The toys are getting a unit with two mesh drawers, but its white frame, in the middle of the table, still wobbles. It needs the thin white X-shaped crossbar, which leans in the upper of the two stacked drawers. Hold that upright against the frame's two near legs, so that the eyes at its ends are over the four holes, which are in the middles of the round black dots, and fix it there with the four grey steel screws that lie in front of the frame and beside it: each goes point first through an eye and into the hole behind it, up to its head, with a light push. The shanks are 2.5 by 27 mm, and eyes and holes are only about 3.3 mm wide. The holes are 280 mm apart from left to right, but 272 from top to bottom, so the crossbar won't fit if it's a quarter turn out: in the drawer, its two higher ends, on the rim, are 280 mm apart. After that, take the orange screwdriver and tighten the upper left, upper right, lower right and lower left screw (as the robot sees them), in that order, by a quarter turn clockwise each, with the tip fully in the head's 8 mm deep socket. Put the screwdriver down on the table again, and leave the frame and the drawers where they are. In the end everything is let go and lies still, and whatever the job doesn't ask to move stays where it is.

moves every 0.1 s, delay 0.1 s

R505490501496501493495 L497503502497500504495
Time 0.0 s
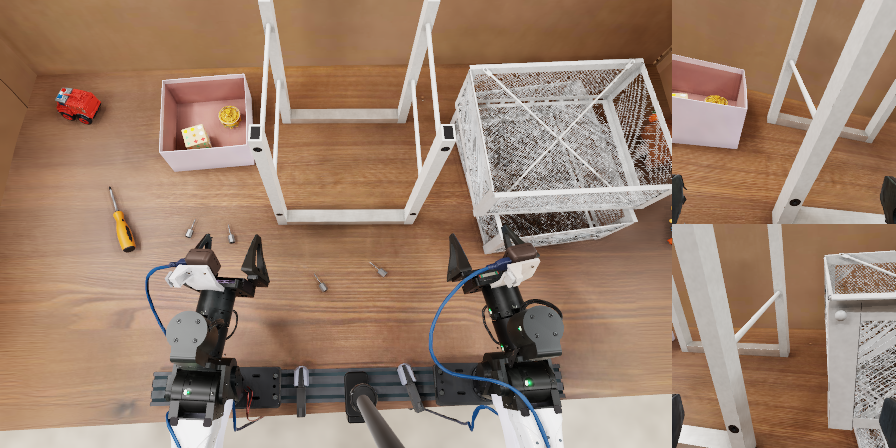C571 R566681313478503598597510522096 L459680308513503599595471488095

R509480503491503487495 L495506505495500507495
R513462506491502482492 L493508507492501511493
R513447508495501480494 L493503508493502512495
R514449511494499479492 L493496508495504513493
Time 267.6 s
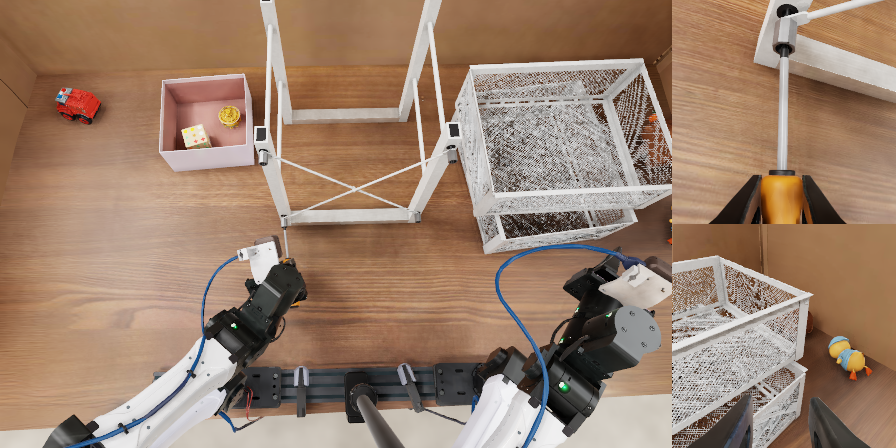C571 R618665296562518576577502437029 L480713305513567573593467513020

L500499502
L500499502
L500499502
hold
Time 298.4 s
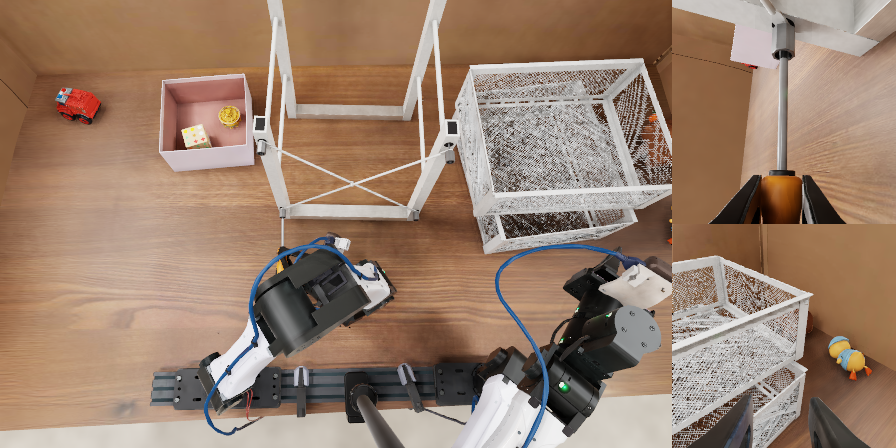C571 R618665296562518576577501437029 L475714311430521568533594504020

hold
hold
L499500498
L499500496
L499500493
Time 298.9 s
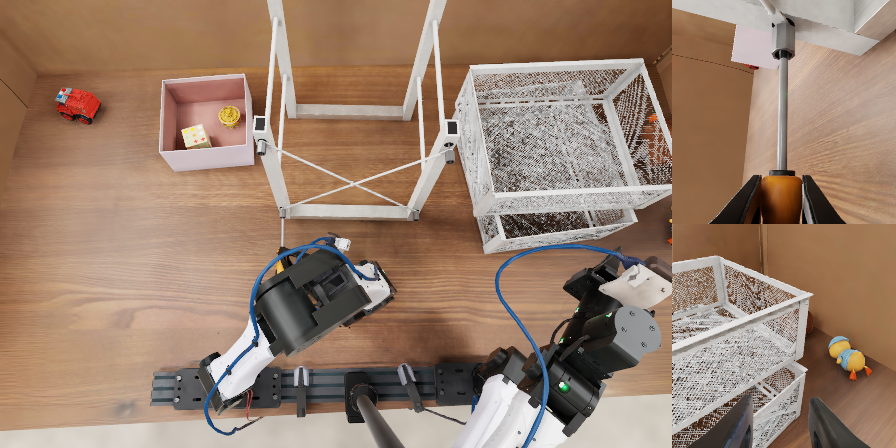C571 R618665296562518576577501437029 L475714311430521568532595504020

L499500491
L499501492
L498501492
L497501491
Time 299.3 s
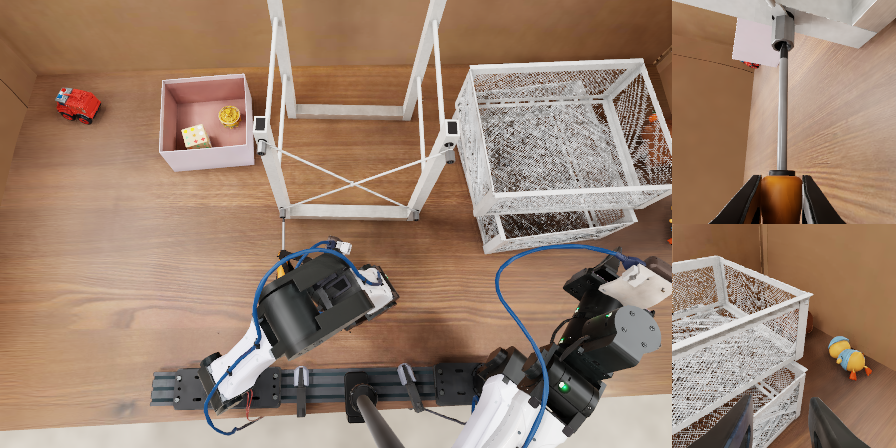C571 R618665296562518576577501437029 L476714309431521569532595503020

L495500489
L494501490
L493502493
L493502495499497500490
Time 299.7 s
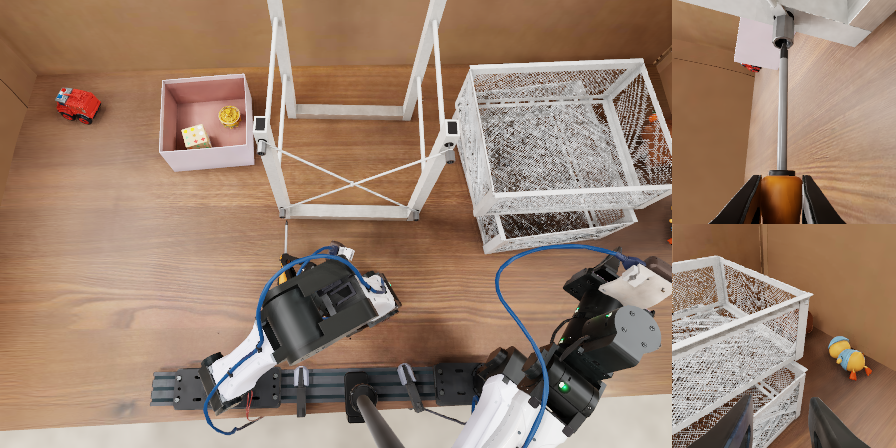C571 R618665296562518576577501437029 L477713307432521570532595503020

L492502495499497500490
L493501496499497500490
L493501496
L494501497
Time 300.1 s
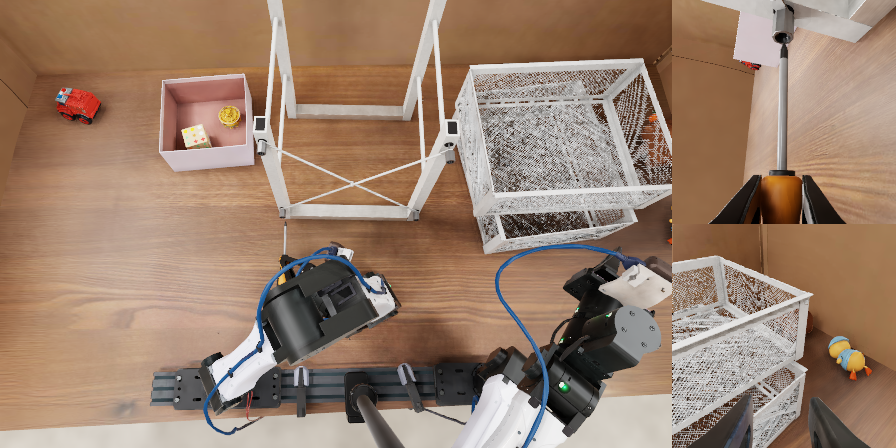C571 R618665296562518576577501437029 L477713307432521570532595504020

L496501498
L497500499
L497500499
L497500499
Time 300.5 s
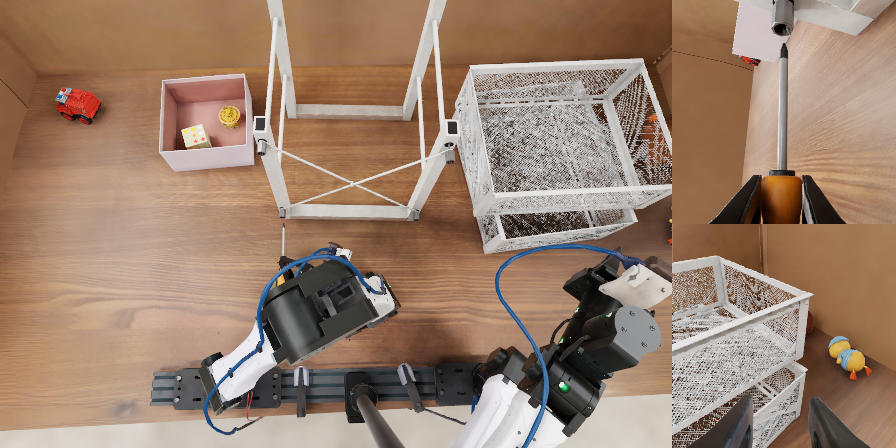C571 R618665296562518576577501437029 L476714306431521569533594504020

L498499500
R494498507500497501500 L488494495497493499490
R487496514500495502500 L477489490495487496490
R483494518499493503500 L470486490493481492490
R484490517500495504500 L471483493493479489490
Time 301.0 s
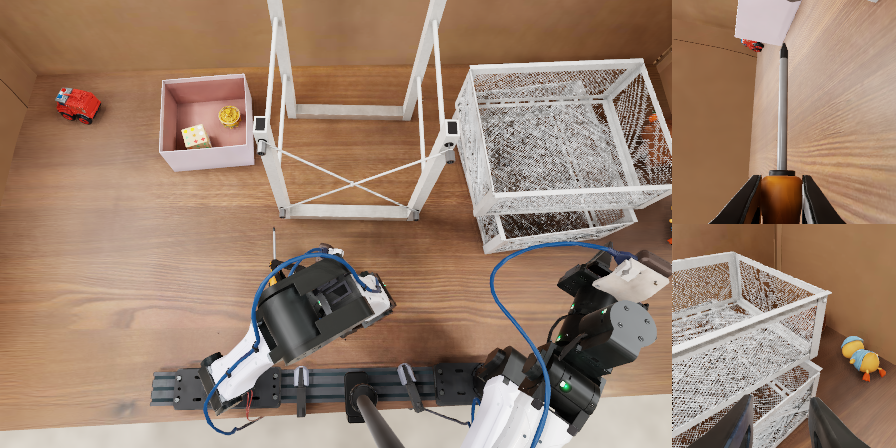C571 R615665298558519579581501441029 L472713304427522565530595502020

R484485514501497503494 L472484493492479488490
R483485513501497503494 L471486492490480488490
R484485511501498503495 L472486490490481487490
R485485511501498503500 L473486489489482487490
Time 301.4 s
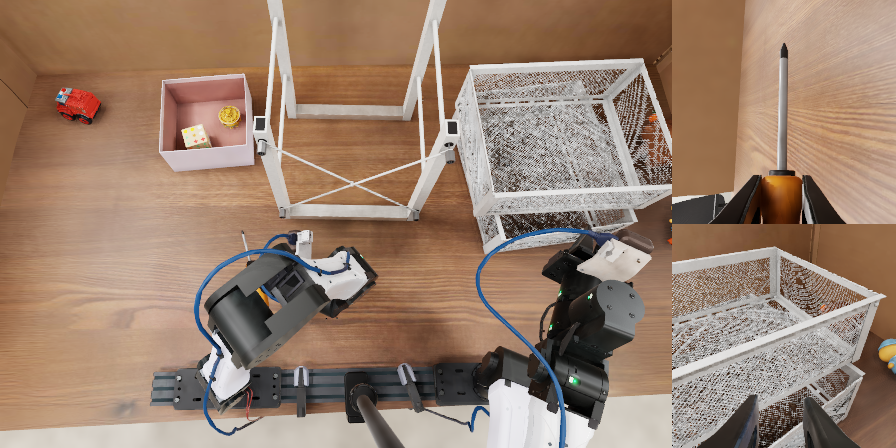C571 R606664306547523585587502451023 L459708301416536541542590506020

R484486511501498503500 L474487487489483486490
R482486510501498502500 L475488486490484484490
R481486509501498502495 L477489485491485483490
R482485508501498502495 L479490485492486482490
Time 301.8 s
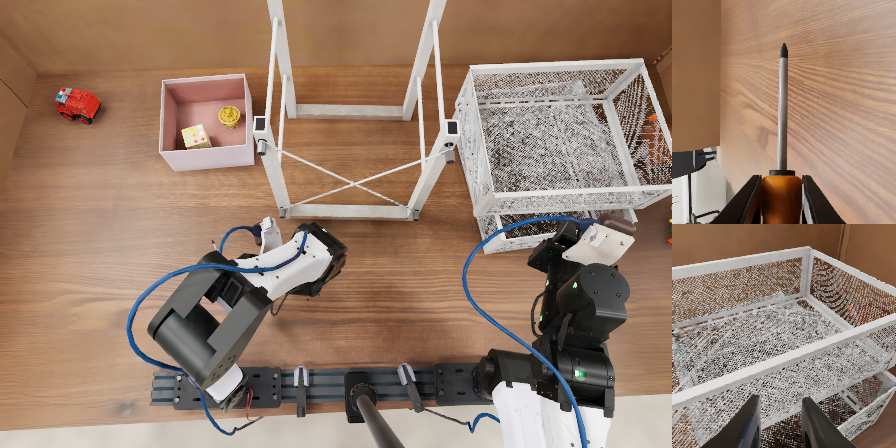C571 R598662311539526588591503459020 L449703297416552518554584510020

R482484508501498502500 L482493486493488481490
R481485507502498502500 L484496487494489480490
R480485506502498501500 L488499491496490478490
R480485505502498501500 L491501495498491477490
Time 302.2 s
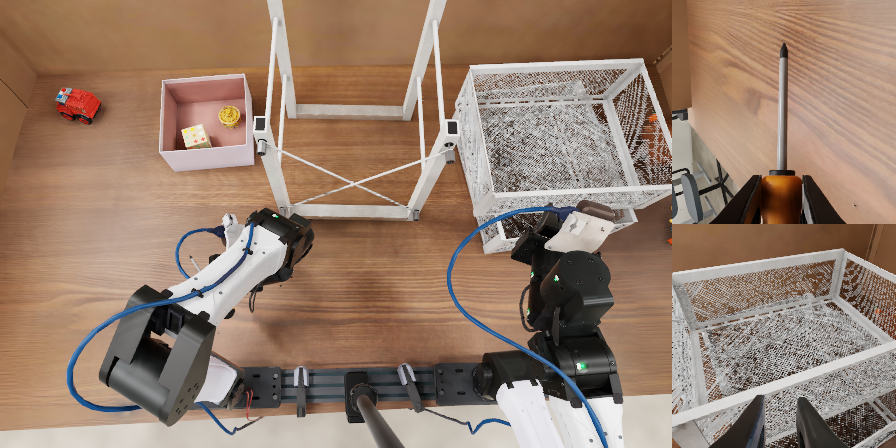C571 R589660315531527591594503467017 L442701291426567500566573518020

R480484504502499501494 L494504501501493476490
R480484504502499501494 L495505506503494476490
R480484503502499501500 L495506513505496477490
R481484502503499501500 L495506519507497477490
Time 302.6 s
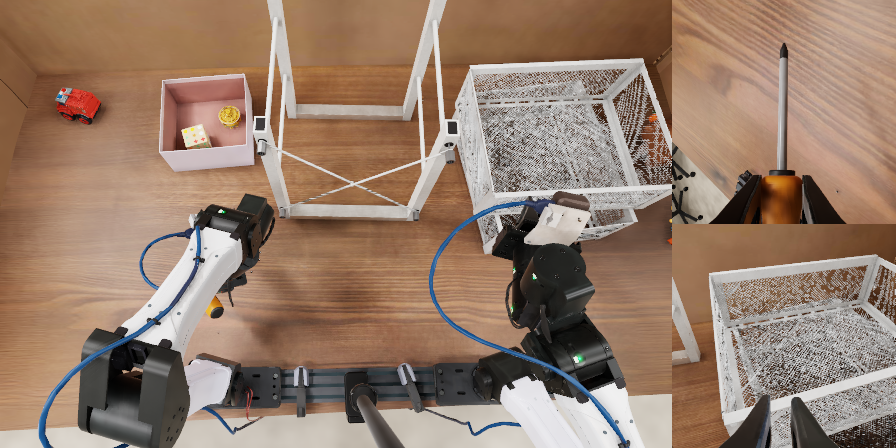C571 R580658317524528593597502474011 L437703290445583492578555531020

R480484501503498502500 L493506529511499478490
R480484501503498502500 L490505537514501479490
R481484501503499502500 L487502542515503482490
R484485500503499501500 L485500544515505485490
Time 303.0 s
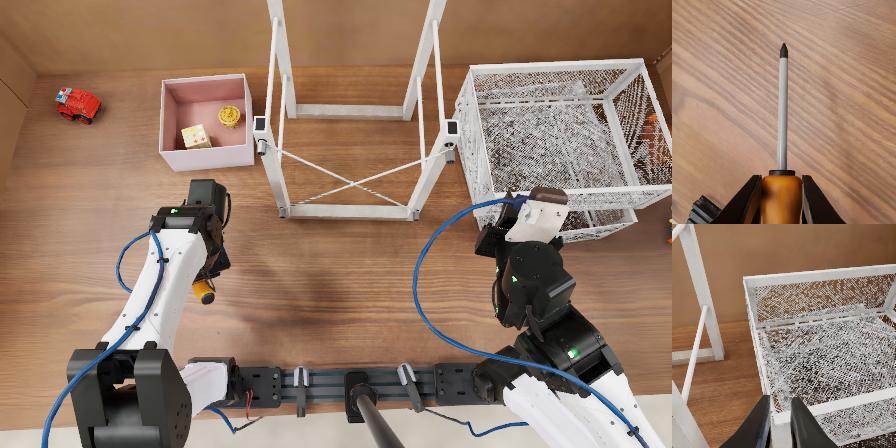C571 R571655318518527595598501481011 L433708298464593499584533544020

R487486499503500501500 L484499544515506488490
R488486498503500501500 L481498546515506491490
R487486499503500502500 L477496547516506493490
R487486499503500502500 L473495548517506495490
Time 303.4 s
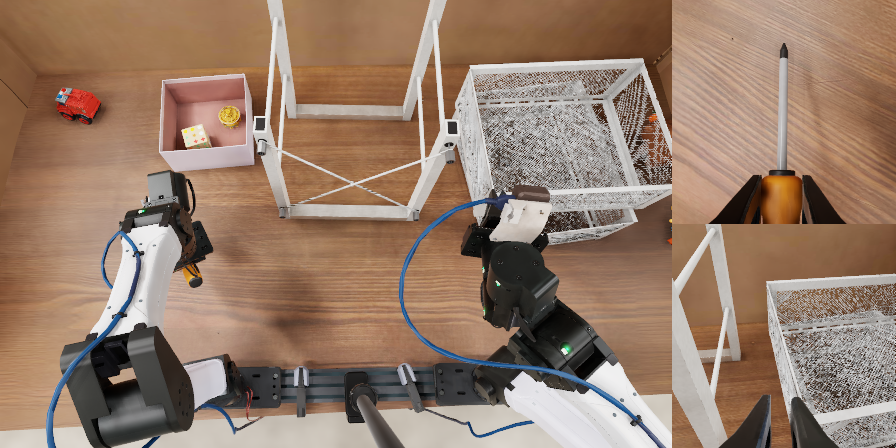C571 R565653318514526595599500485011 L428711306475596509586518548020

R492488499503501502500 L481491537513506497490
R492488498503500502500 L479490535513506499490
R490487498503500502500 L473490539515506500490
R486486498503499502500 L464491543517505500490
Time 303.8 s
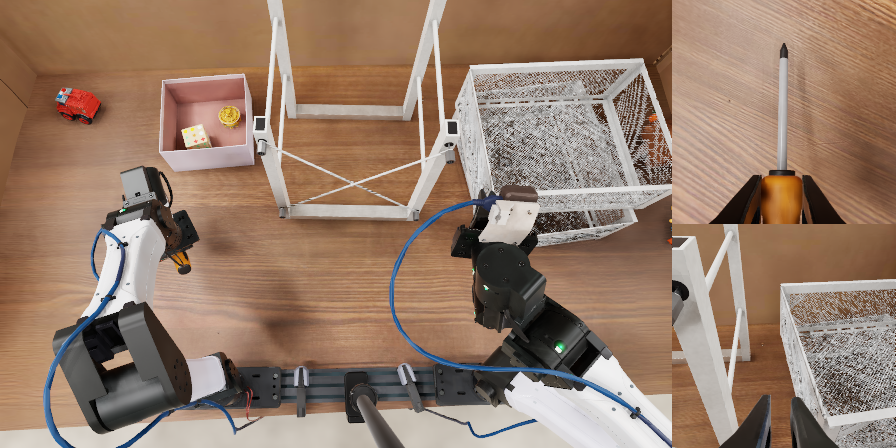C571 R560652318511526596599500488011 L421713315480596519587508549020

R491487499503500502500 L475489534513506500490
R491487499503500503495 L473488532513506502490
R489486498503499503495 L467487535515506503490
R485485498503498503500 L458488537517506504490
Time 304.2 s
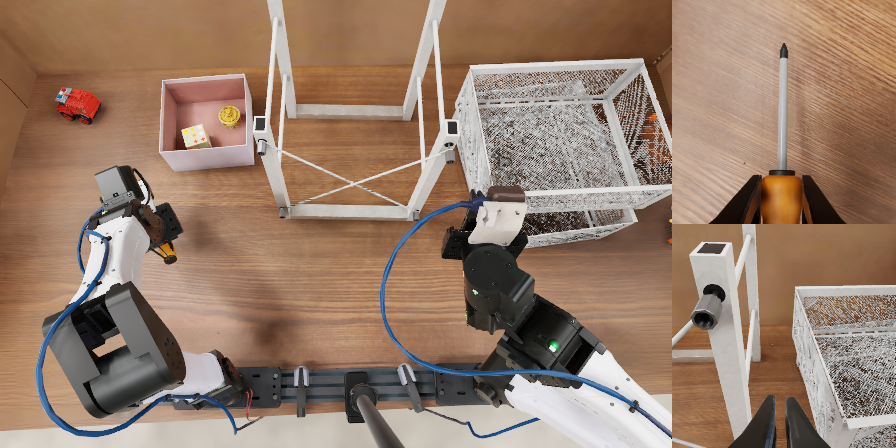C571 R555651317508525597600499492005 L411715323480593531587502550020

R491487499503500503500 L469487529513506504490
R491486499503500503496 L469487526513507505490
R488486499504500503500 L463486528514507506490
R484484499504499503500 L454488528515506507490
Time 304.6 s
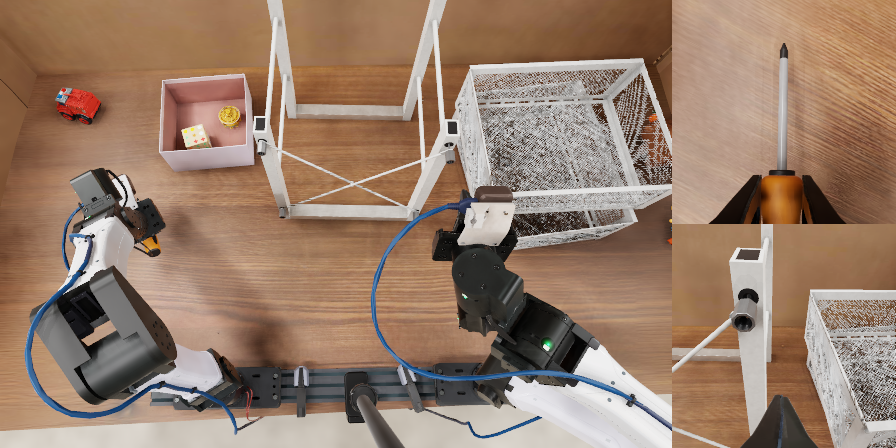C571 R550650317504524597600498496000 L401717328479589541587498549020

R491487500503500503500 L466488523512506506490
R496487505503501503500 L471491521511506507490
R498488509503501504500 L472494521511506507490
R498488510503500503500 L471499517510506507490
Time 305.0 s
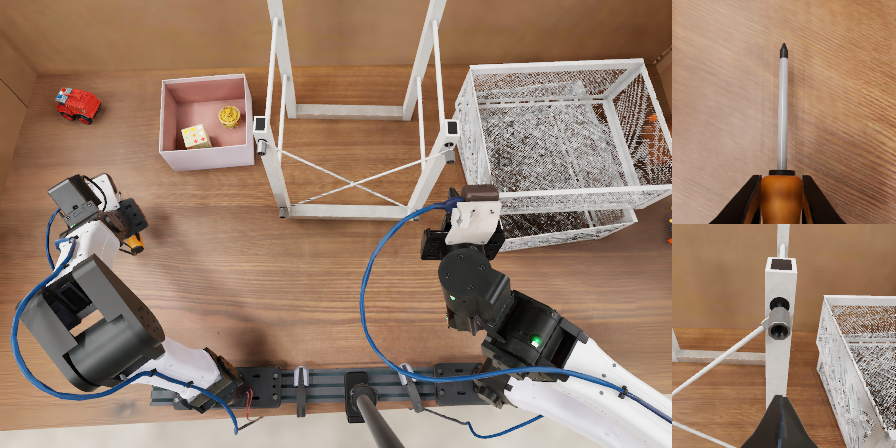C571 R546649318502523597600499498000 L391718331476584549588497548020

R498490510 L475501513508505506490
R498492508 L481498512507505505490
R498493509 L489500511505505504490
R498492509 L493501510504505503490
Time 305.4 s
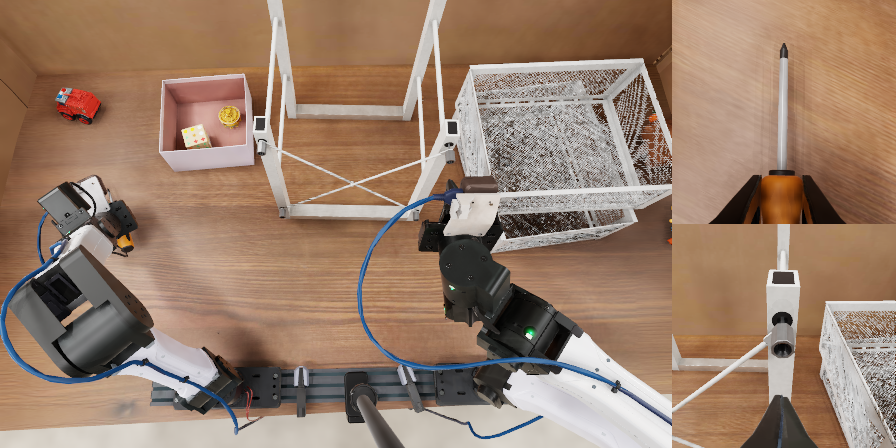C571 R546648320502522598600500498000 L384721333473580554588498547020

R499492509 L495502509504504503490
R499491507 L496501507503504503490
R499490507 L496501506503504503490
R499490508 L495501507503503503490
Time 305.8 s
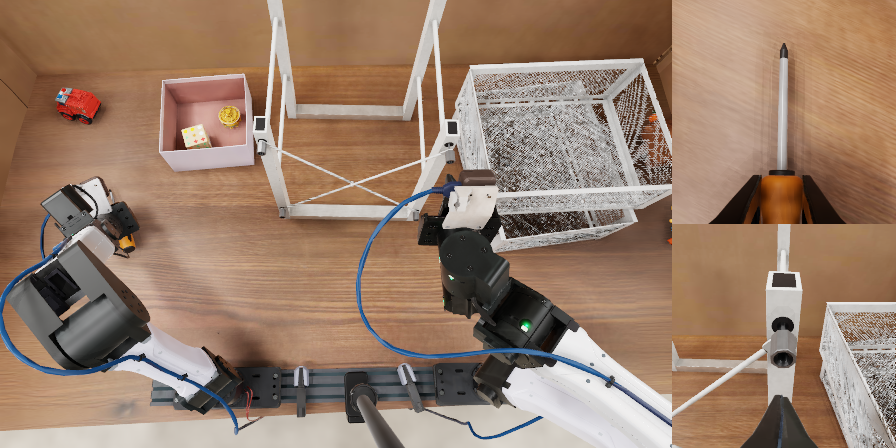C571 R546649323502522597600500498000 L384724333474579555589497546020

R499490507 L495499507503503503490
R499491505 L495499507503503503490
R499490503 L494498507503503503490
R499490502 L495497507503503502490
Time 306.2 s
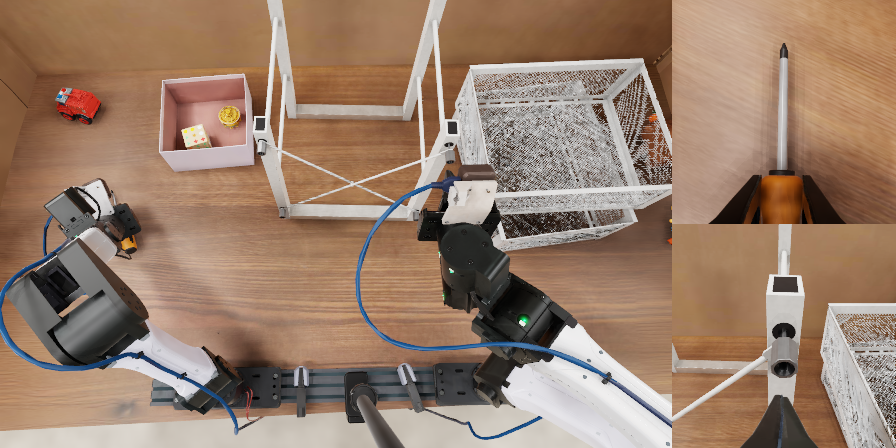C571 R545649324502523597600499498000 L384726333473579555589498546020

R499490502 L495496506502503502490
R499490502 L495496506502503502490
R500492501 L495496506502503503490
R500496501 L495496506502503502490
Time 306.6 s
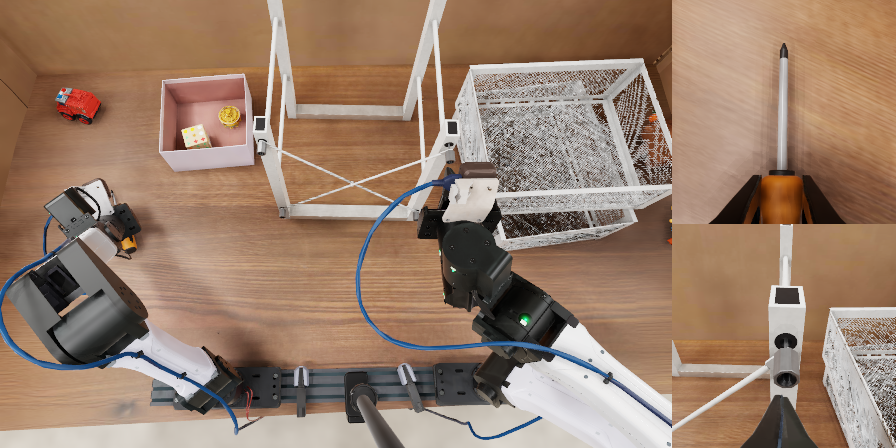C571 R545647325501522598600501499000 L383726334473579556589498546020

L496496506502502502490
L496496505502502502490
L497496505
L497496504
